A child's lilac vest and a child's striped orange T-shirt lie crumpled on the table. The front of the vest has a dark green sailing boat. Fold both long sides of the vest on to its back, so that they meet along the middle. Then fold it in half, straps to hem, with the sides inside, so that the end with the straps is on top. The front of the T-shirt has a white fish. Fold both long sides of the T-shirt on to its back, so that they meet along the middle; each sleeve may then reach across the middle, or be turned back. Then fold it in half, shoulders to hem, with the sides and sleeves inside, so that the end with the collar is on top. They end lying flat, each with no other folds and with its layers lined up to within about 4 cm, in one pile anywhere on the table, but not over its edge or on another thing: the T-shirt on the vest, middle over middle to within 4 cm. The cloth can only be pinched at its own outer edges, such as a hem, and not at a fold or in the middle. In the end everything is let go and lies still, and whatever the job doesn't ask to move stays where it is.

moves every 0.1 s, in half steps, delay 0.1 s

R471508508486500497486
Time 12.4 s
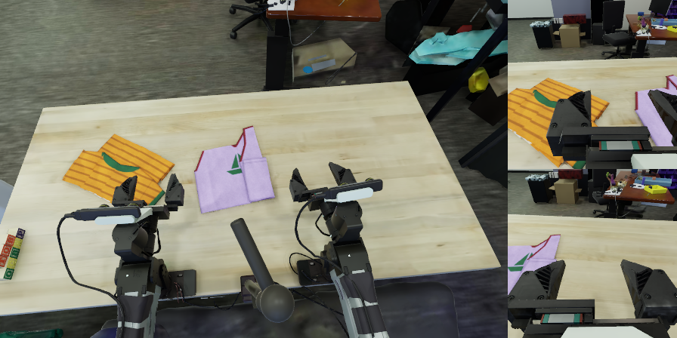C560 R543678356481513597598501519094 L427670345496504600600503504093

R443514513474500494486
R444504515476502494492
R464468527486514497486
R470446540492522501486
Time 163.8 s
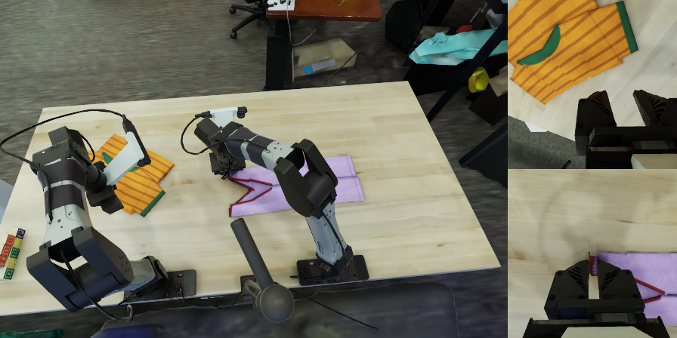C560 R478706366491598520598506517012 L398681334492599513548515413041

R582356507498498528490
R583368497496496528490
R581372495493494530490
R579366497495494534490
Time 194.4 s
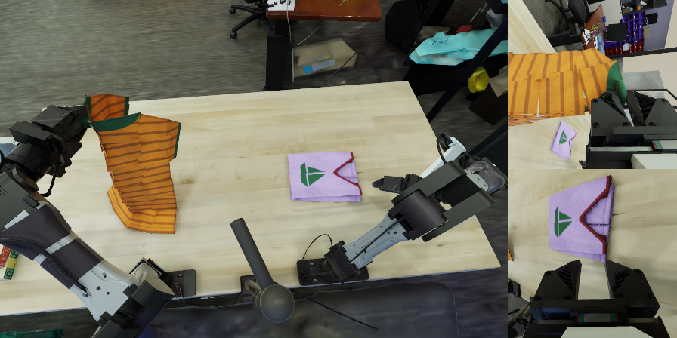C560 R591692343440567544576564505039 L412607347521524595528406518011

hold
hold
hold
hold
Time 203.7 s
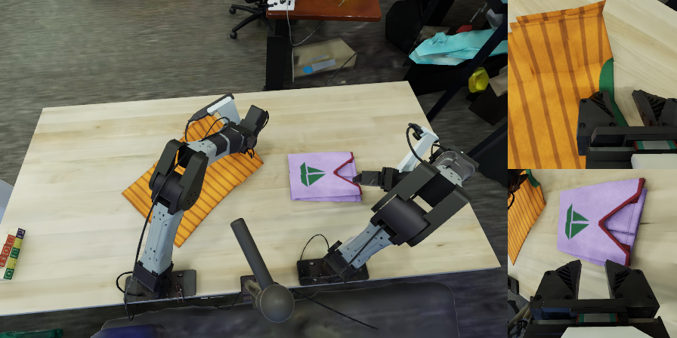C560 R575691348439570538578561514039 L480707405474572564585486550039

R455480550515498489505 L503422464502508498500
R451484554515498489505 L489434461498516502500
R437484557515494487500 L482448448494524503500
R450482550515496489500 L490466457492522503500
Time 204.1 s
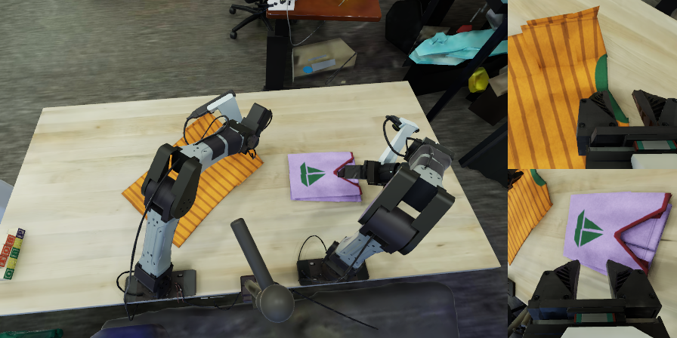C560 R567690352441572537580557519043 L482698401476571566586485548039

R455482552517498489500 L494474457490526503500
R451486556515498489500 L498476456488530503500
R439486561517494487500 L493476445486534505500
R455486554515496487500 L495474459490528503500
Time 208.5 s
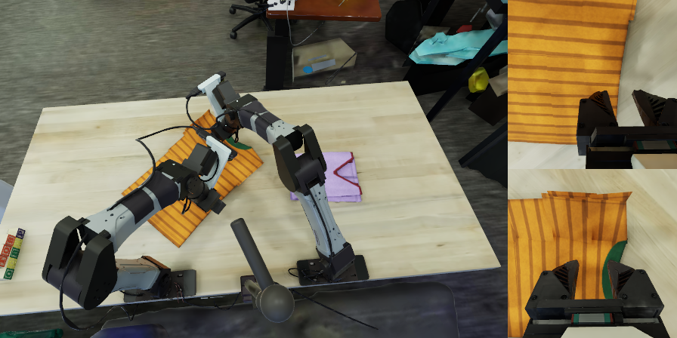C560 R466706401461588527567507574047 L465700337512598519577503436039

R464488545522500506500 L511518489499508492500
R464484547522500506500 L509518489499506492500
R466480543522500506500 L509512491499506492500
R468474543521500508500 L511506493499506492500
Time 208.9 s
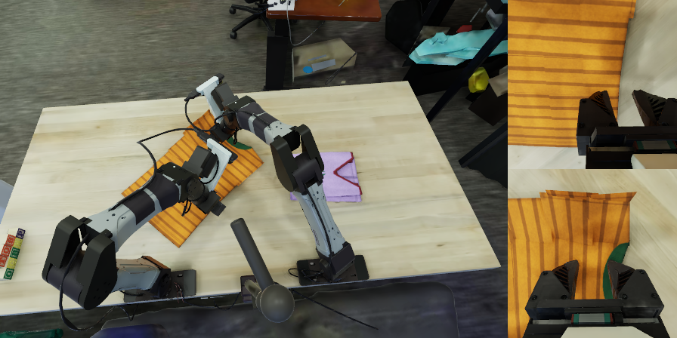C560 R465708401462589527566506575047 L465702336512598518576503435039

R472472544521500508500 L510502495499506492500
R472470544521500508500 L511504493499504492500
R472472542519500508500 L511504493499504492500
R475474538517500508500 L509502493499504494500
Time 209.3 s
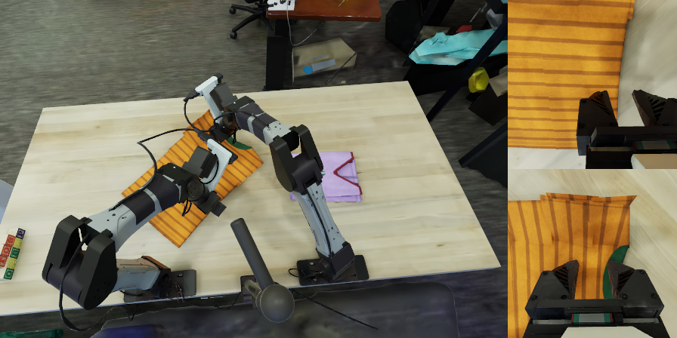C560 R464707403462588528566505575047 L465703336514597518576502435039

R479480528513500507500 L504500496
R486490517510500505500 L504496500
R493496509 L502496500
hold
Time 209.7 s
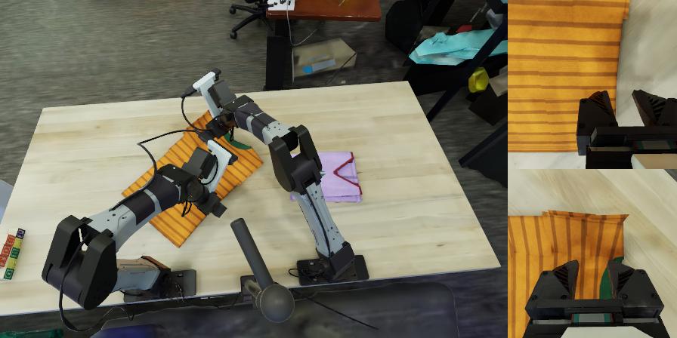C560 R462704407459584534566502575048 L466703335516597517575499434039

R502504498
R505506494
R505506494
R505506494
R505506494
R505506494
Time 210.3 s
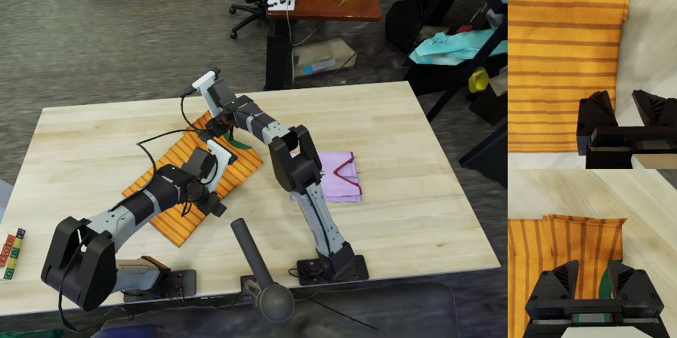C560 R461704408458584535566501575048 L466703336517597518575499433039

R502504496
hold
hold
hold
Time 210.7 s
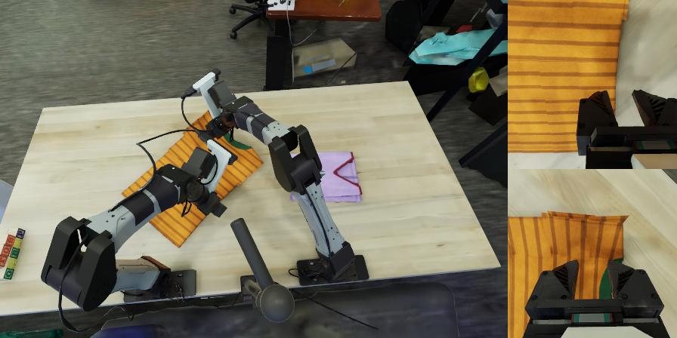C560 R461705407459584535566501575048 L466703336517597518575499433039

R501506508496500496500 L492520501
R501514516495500494500 L488534503
R501514516495500494500 L488534503
R507522515493500491500 L493534507
R513524513491500489500 L501532512
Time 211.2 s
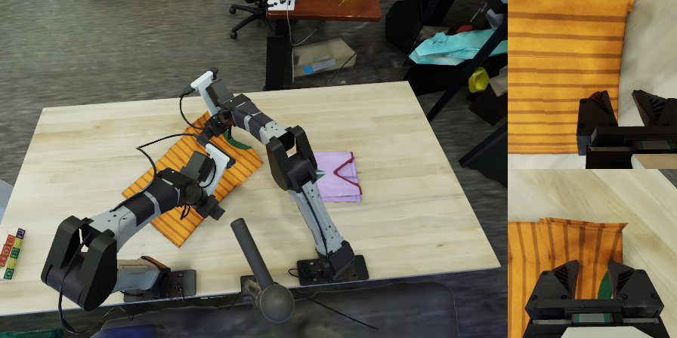C560 R460706409460585534566501575048 L464707334516597517575499434039

R511518515493500491500 L503532510
R511520507493502493500 L501526508
R516522499495502494500 L503518508
R514522499496502496500 L501516508
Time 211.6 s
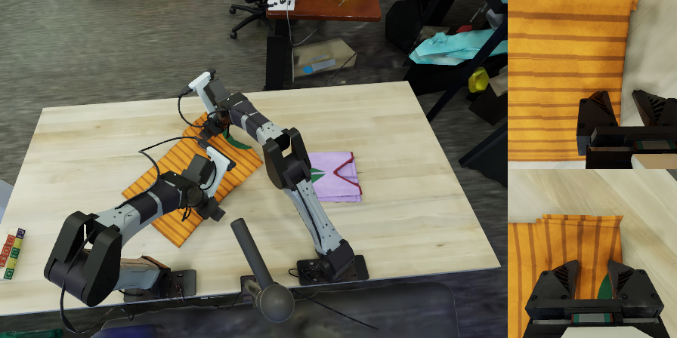C560 R459709411462587531565502576048 L464710335516597517575500433039

R512520503 L501516508
R512524503 L501514508
R512528503 L501514508
R514530499 L501514508
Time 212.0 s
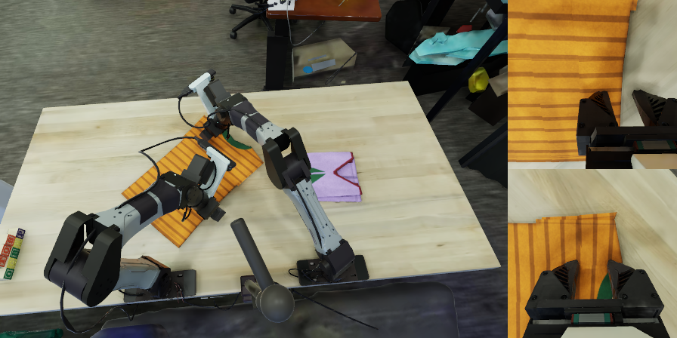C560 R459710411461587532565501576048 L464710335516597517575500433039

R516530495494502495500 L501516508500500500462
R519528490493502493500 L501514508500500500462
R523528486489502493500 L500516502498500500483
R523528486489502493500 L496516500498500502489
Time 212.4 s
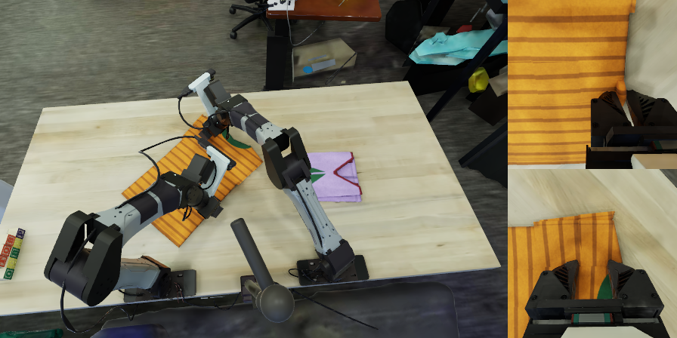C560 R458710412460585534565500576048 L465710336517597519575500433012

R523530486489502493500 L492516495496500502490
R521528486491502493500 L491516487494500503490
R519528486491502493500 L489516483492500503490
R517528483491502493500 L490516479490500505490
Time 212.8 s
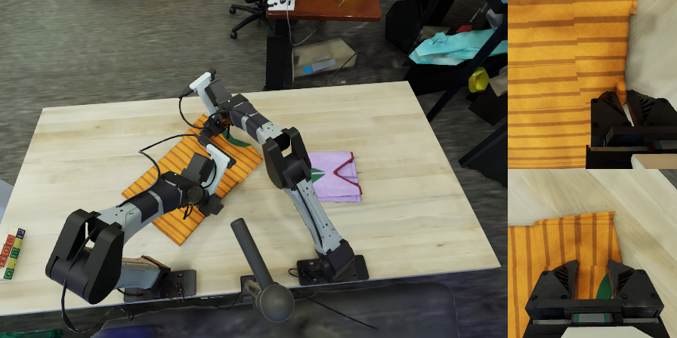C560 R459710413460585534565500576048 L466710338519596522575501434012

R516528481491502493500 L490516479490500505490
R514528481491502493500 L490516477490500505490
R514526481489502493500 L490516477490500505490
R514526481491502493500 L490516477490500505490
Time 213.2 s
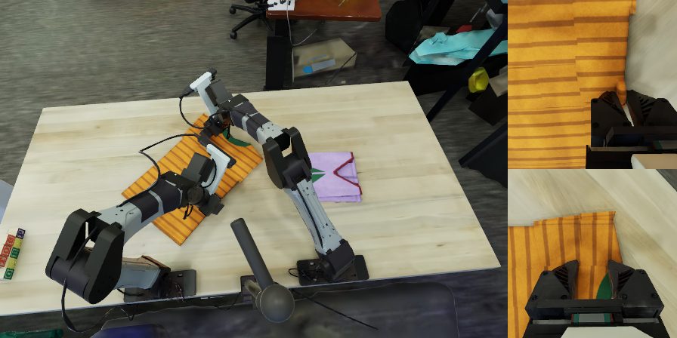C560 R459710413460585534565500576048 L466710339519596522575501433011

R514524481491502493500 L490516477490500505490
R514526481491502493500 L490516477490500505490
R514526481491502493500 L490516477490500505490
R514526481491502493500 L481488486486500503490
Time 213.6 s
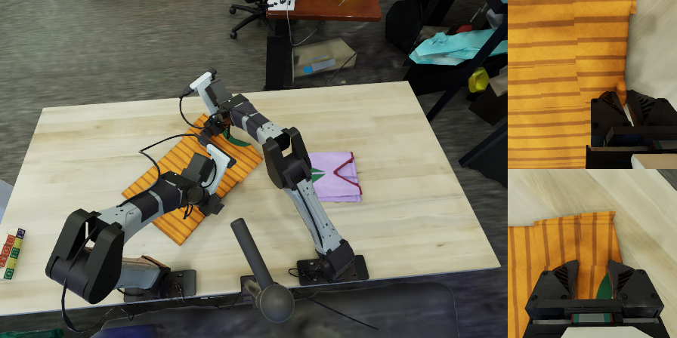C560 R459710413460585534565500576048 L466710339519596522575501433011

R514526481491502493500 L474460494484500499490
R514526481489502493500 L474440500482500496490
R514526481489502493500 L479418514487502491490
R514526481491502493500 L482408523489504489490
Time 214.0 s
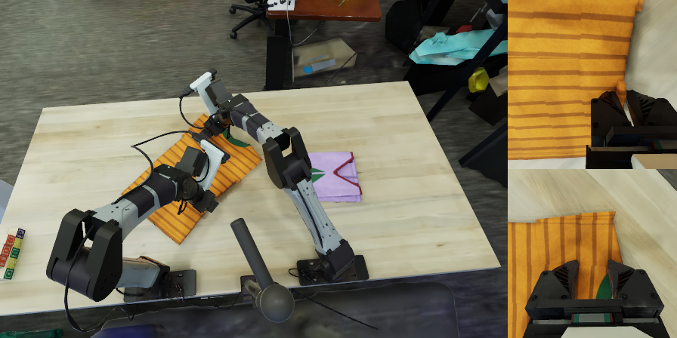C560 R459710413460585534565500576048 L461706339518597516576497435011

R514524483491502493500 L482416519489504489490
R514524483491502493500 L476422518483506484490
R514526483491502493500 L471426516480508480490
R514524483491502493500 L470428518480508478490
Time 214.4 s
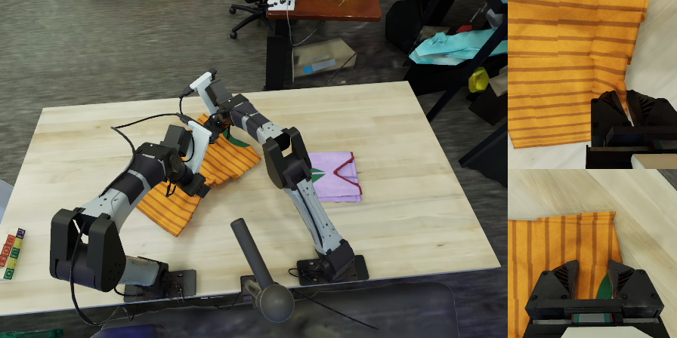C560 R459710413460585534565500576048 L456695346523597513577490437011

R514524483491502493500 L468432519482508478490
R514526483491502493500 L468436519484510479490
R514524483491502493500 L472444518486510481490
R514526483491502493500 L468466523487510483490
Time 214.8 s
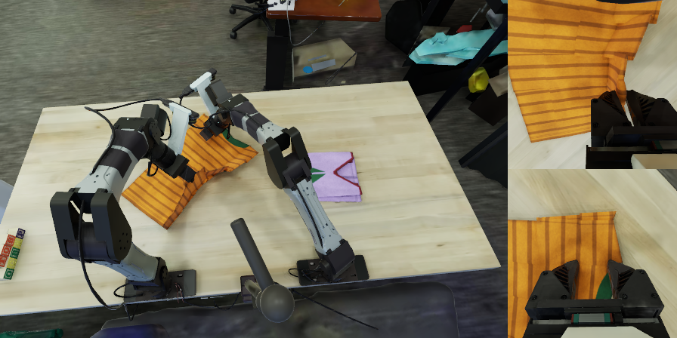C560 R459710413460585534565500576048 L449688352529595506576481438011

R514524483491502493500 L466484525487510483490
R514526483491502493500 L479490516491508485490
R514524483491502493500 L494506505486506477490
R514524483491502493500 L508514497481506466490
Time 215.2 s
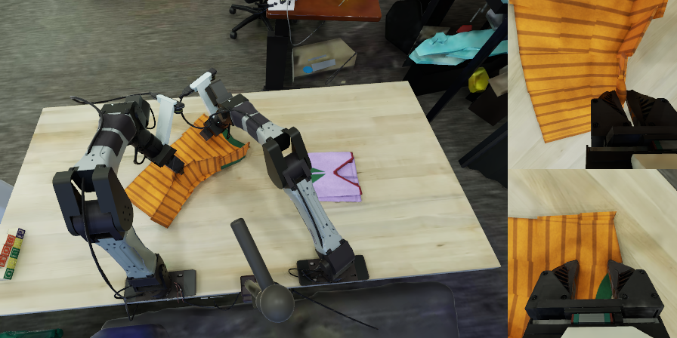C560 R459710413460585534565500576048 L440688359535594499574472439011

R514524483491502493500 L519526494475504460490
R514524483491502493500 L521536490474502458490
R514524483491502493500 L536538481477502462490
R514526483491502493500 L544540478483502466490
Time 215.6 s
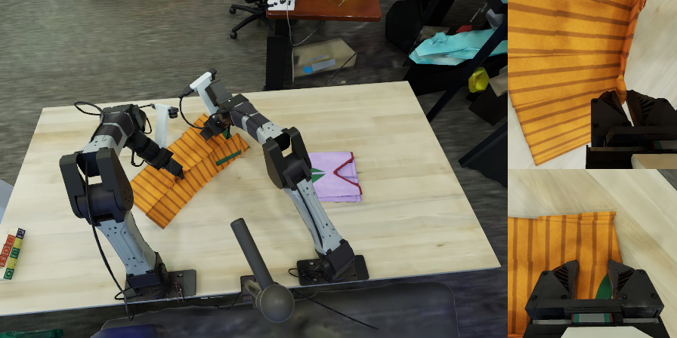C560 R459710413460585534565500576048 L440697358549586487568453444011

R514496483491502493500 L532530481488502481518
R514464483491502493500 L515522485493504491518
R511436485490502495500 L502512496498504498514
R502434498 L506496499
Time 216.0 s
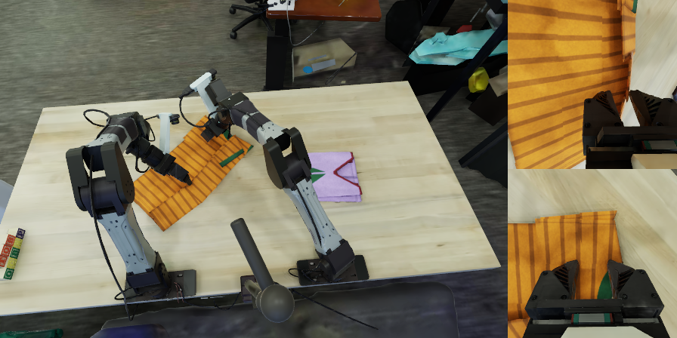C560 R461710410463588529565502576048 L444702356558580482562443447028

R515406487504502502500 L488450503507494489511
R535390469504500502500 L467410507516484479511
R548386456504500502500 L456402522521484490507
R545360464513500507500 L459400539526492504500
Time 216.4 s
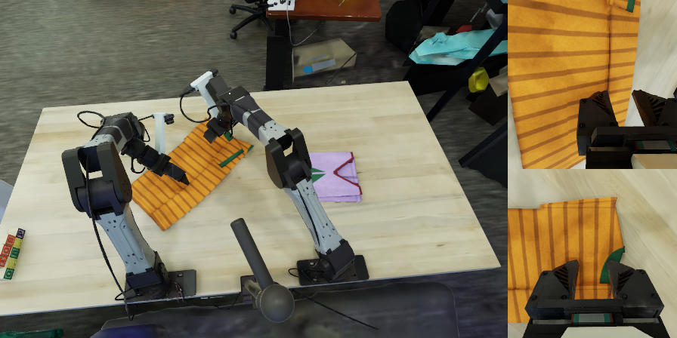C560 R465707405468592523565504576048 L441701356560579484562442447038

R538358473519500512500 L474412546525500514500
R536396473519498512500 L478434540520506522500
R537440471519498510500 L471454532516506527500
R534470473517498510500 L467462531516504529500
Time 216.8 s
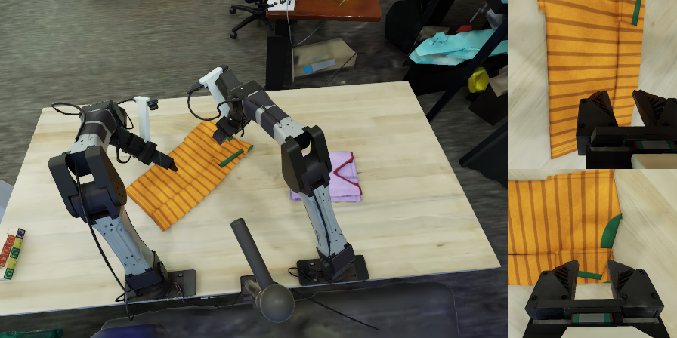C560 R476696396470593521566504575048 L433692365556583499567453443039

R514492495521498512500 L463472537515502531500
R494498520525498516500 L458482545519502534500
R483502535529498519500 L458488549521502534500
R474478542529498519500 L453504558523502536500
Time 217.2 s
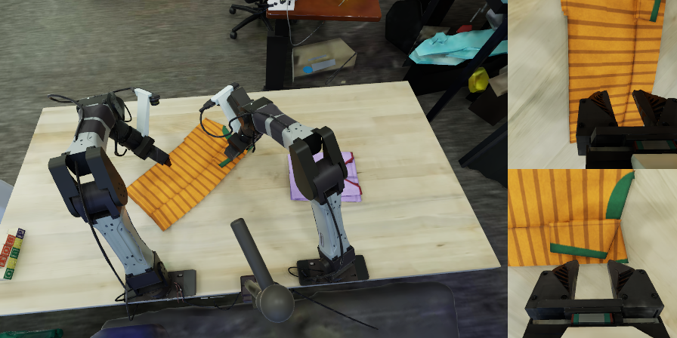C560 R485705385474595516567506574048 L427690369544590503572467438039

R470450550529498519500 L450512562525502538500
R468436547527498518500 L455514560523500534500
R470438540525498516500 L466524547518500526500
R473438536523498514500 L479530532513498517500
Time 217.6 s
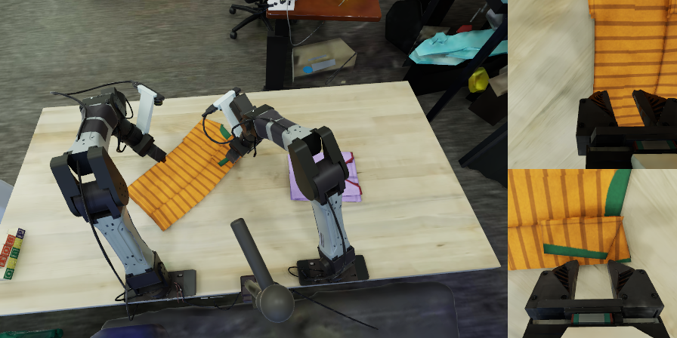C560 R485710386473594519567504574048 L419694376527596511575487435039

R475438534521498514500 L488532523509498513500
R475442530519498512500 L492528521507500509500
R480456524515498509500 L496518524507500507500
R484474517509498507500 L496514522508500505500
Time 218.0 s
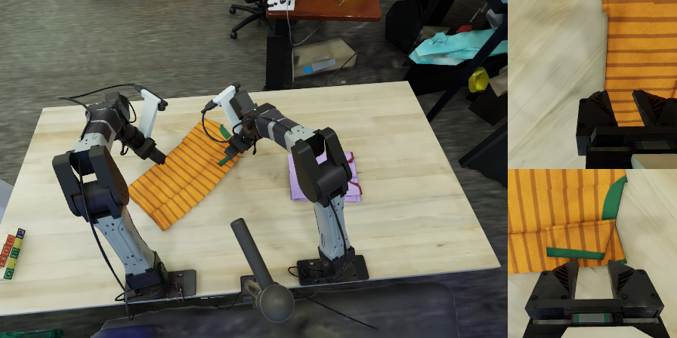C560 R484705388469592525566502575048 L417699378521597514575493434039

R489488509 L499516516506500505500
R494494503 L501516514
R496496502 L501516514
L501514514504500504500
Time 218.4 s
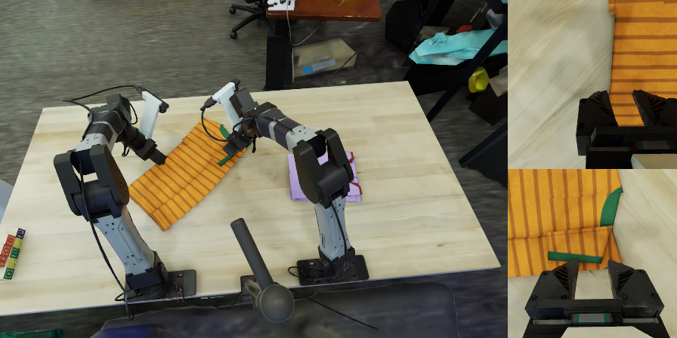C560 R482703390467590527566501575048 L416702380519597515575496434039

L503510510
L505504508
L505498510
L505496508
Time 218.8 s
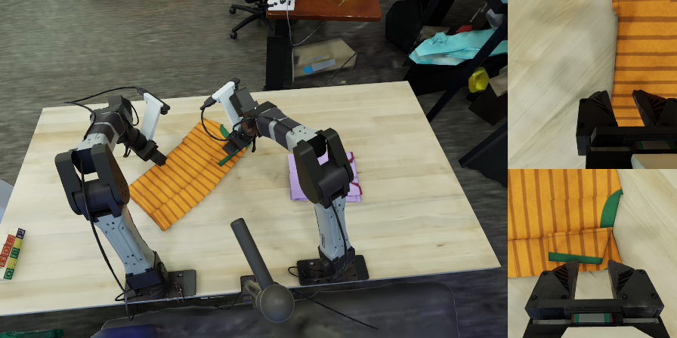C560 R482702390467590528566501575048 L415704380518597516575497434039

L505496506
L505496506
L505496506
L503496506
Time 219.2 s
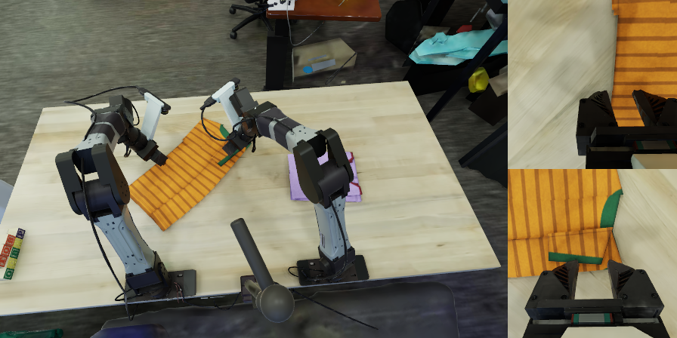C560 R482702390467590528566501575048 L416704380517597516575498434039

L502496504
L500496504
L498498504
L498498504
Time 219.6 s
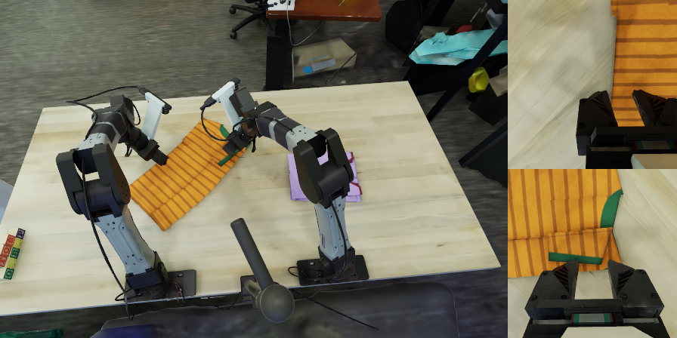C560 R482702390467590528566501575048 L416704380517597516575498434039

L498498504
L498498504
L500498504
L500498504
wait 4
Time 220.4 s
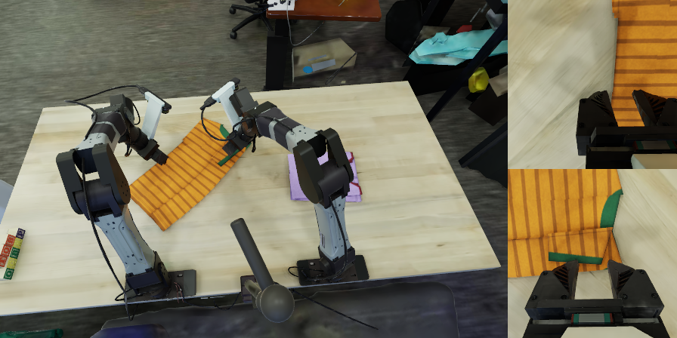C560 R482702390467590528566501575048 L416704381517597517575498434039

hold
R494516503 L500514498
R489528507 L498526496
R487536511 L501534492
R489536513 L501534486
R493538509 L501534486
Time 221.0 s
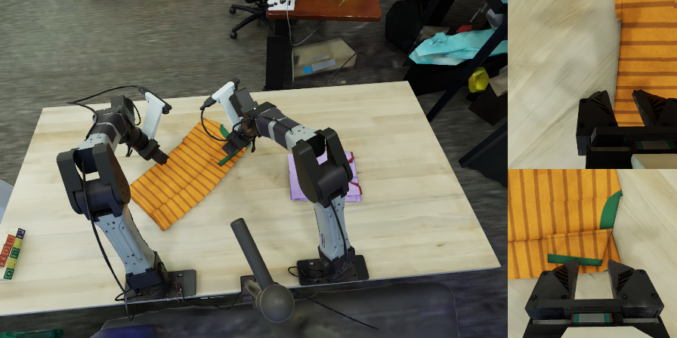C560 R482704391466590528566501575048 L416706382517597518575499434039

R494534505 L501530490
R495530506 L501532488
R496536502 L501534486
R498538498 L501528486
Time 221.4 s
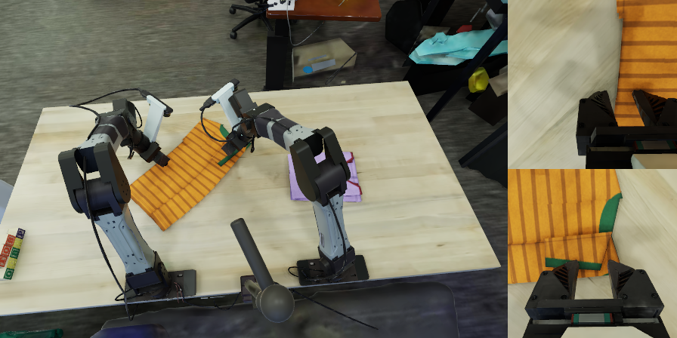C560 R481705392466589529566501575048 L416708382517597519575500434039

R501546494494502497500 L501526488
R503552492494502497500 L501524488
R505554490494502495500 L501524486
R505550488492502495500 L501522484
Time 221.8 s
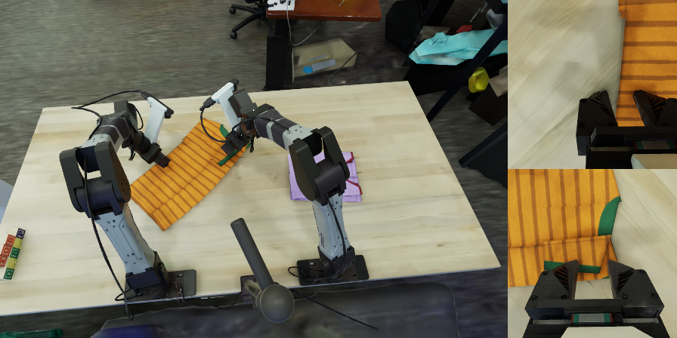C560 R480705393465589530566500575048 L416710382517597519575500434039

R505544488492502495500 L501522484
R505540490494502495500 L502522482494500497461
R505536490494502497500 L502522482494500497461
R505536490494502497500 L495520488496500502482
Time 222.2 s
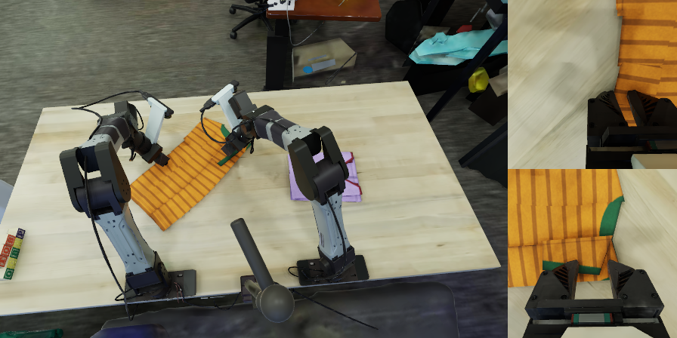C560 R480707393465589529566501575048 L417710382518596519575499434015

R505534490494502497500 L500520480494500499490
R505526490 L500520482494500499490
R505520490 L500520482494500499490
R505518488494500495500 L502520482492500499490
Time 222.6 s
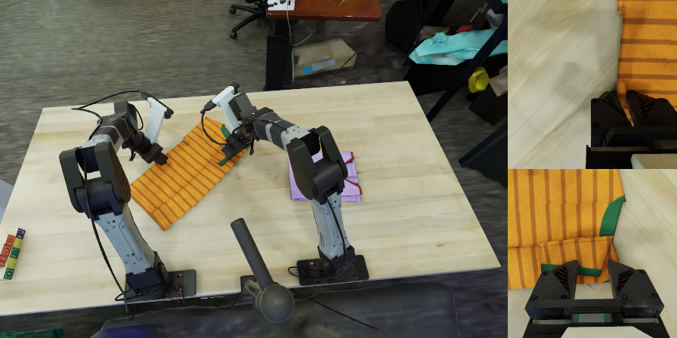C560 R480709394465589530566501575048 L416710383518596520575500434012

R507518487494500495500 L502520482492500499490
R507518487494498495500 L500520482492500499490
R507518487494498495500 L500520482492500499490
R507516487494498495500 L500520482492500499490
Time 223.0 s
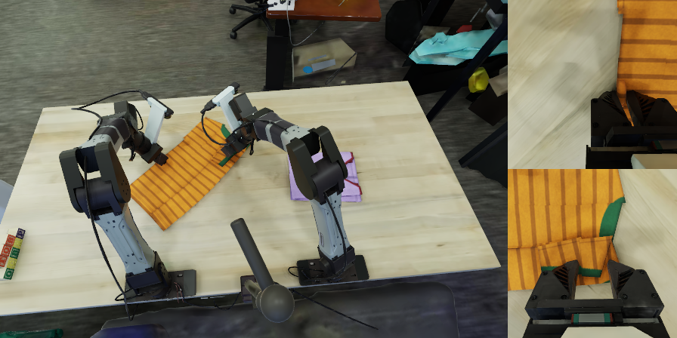C560 R480709394465589530566501575048 L416710383518596520575500434011

R507516487494500495500 L500520482492500499490
R507516487494500495500 L500520482492500499490
R507516489494500495500 L502520482492500499490
R507516487494498495500 L502520482492500499490
R507516489494498495500 L500520482492500499490
R507516487494500495500 L508492477496500504490
R507516487494500495500 L517464471497500506490
R507516489494500495500 L521448468499500508490
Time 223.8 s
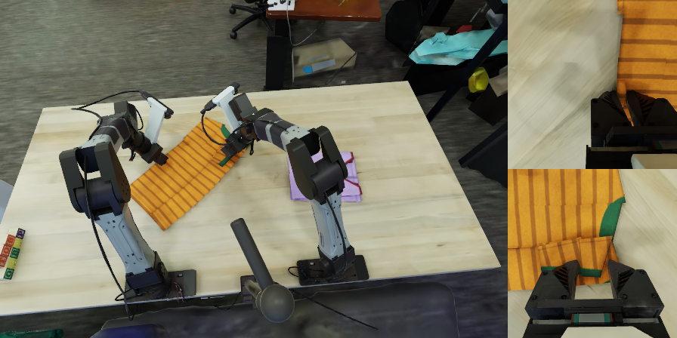C560 R480709394465589530566501575048 L416710383517596520575501434011

R509516487495498494500 L531424463501500510490
R507516487494498495500 L535402465507500511490
R507516487494500495500 L533400467509498509490
R507516487494500495500 L536404459513498511490
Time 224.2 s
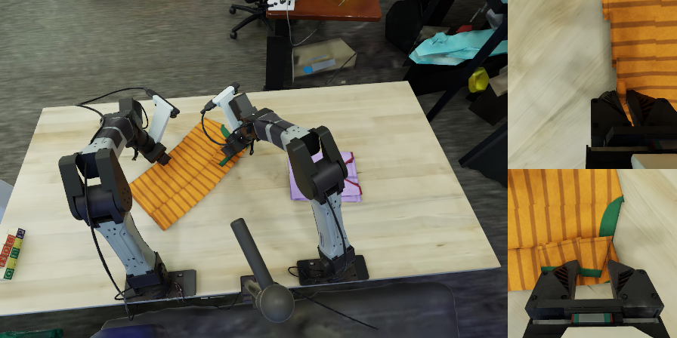C560 R480709394465589530566501575048 L421702379512597521574505433011

R507516487494500495500 L540414451513498515490
R509516487495500494500 L538426451513498515490
R509516487495498494500 L542428451518496520490
R507516487494498495500 L543432449522494524490
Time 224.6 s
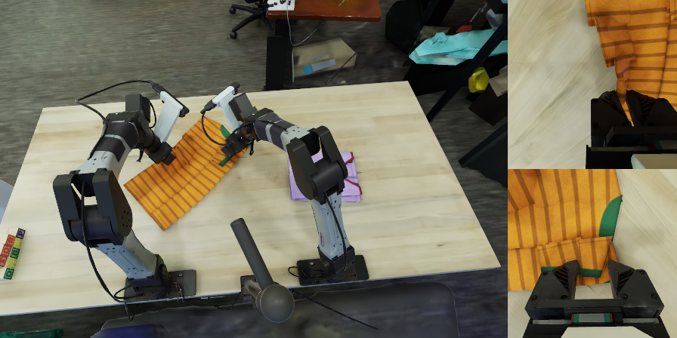C560 R480709394465589530566501575048 L427693374507596526573513433011

R507516487494500495500 L534444457520494522490
R509516487495500494500 L531450467528494525490
R509516487494500495500 L525462470534492529490
R509516487494500495500 L521480472539492536490
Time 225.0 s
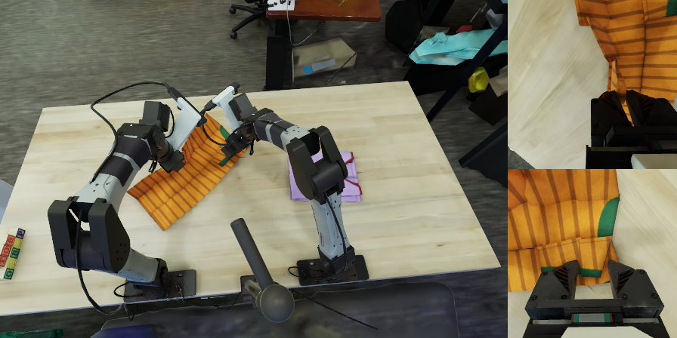C560 R480709394465589530566501575048 L436687365495594534569528433011

R509516487494500495500 L522484482543492536490
R509516487495500494500 L504498504549490536490
R509516487493500493500 L490506517551488537490
R509516487493500493500 L479514528551488533490
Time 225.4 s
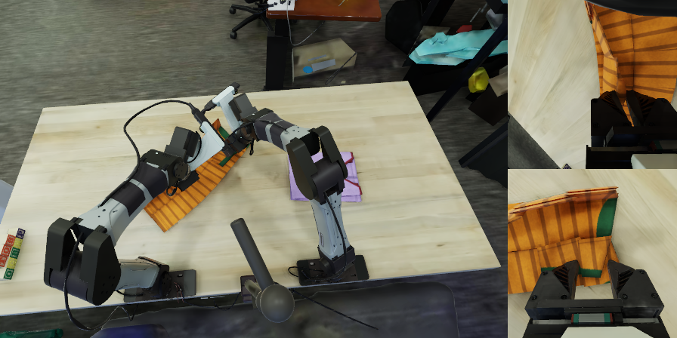C560 R480709394464588530566501575048 L442692357479587546559548435011

R509514487493500493500 L479512538554490531490
R509516487493500493500 L473512552550490524490
R509516487493500493500 L471518558546492520490
R509484487493500493500 L478504548535494513518
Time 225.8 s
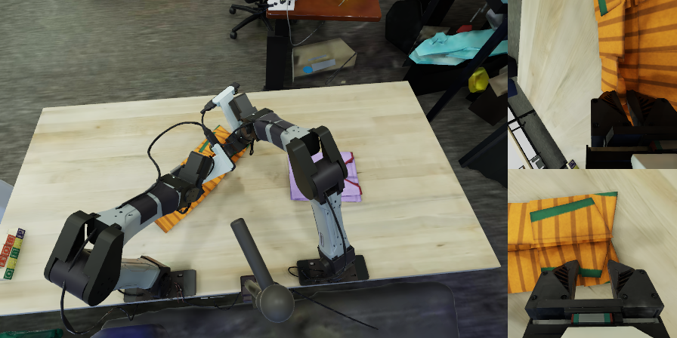C560 R480709394464588530566501575048 L439701359465573558550567445011

R509454487493500493500 L489488535526498506518
R507426489494500495500 L498478524516500501514
R502422496 L498472522516498499500
R501428514502492498500 L506452501512498501511
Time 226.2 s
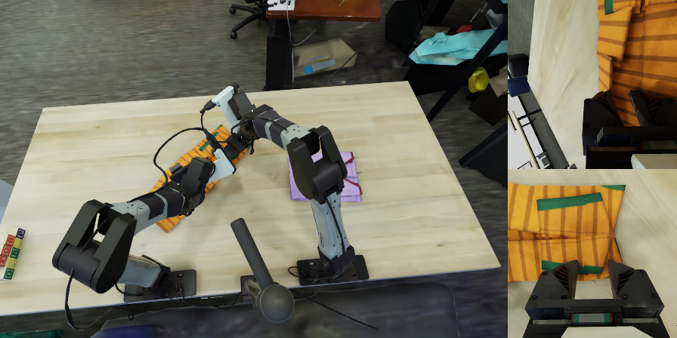C560 R481709391468591525566503575048 L438704362462567564547573451028

R502440528504486496500 L514432481510498501512
R503450538503480494500 L517414465508496501507
R509462541499474490492 L503418466515484491500
R517466540495470486492 L479434468517468483500
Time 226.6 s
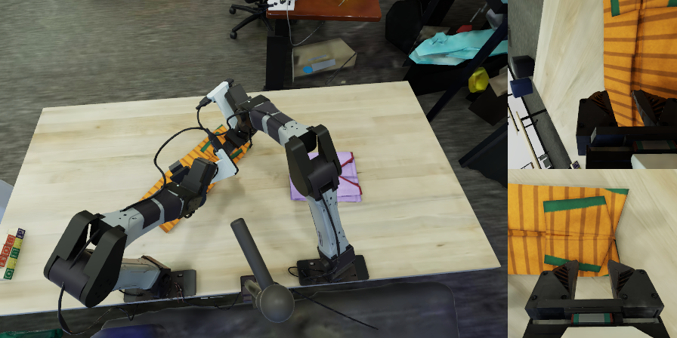C560 R481706392472594519561503579046 L441697359463565566547575453039

R523466540493466483495 L457456464518458477500
R527466532491464483500 L455462466520454474500
R525464516493474487500 L456458470525452470500
R524466498497482494500 L454460472527450470500
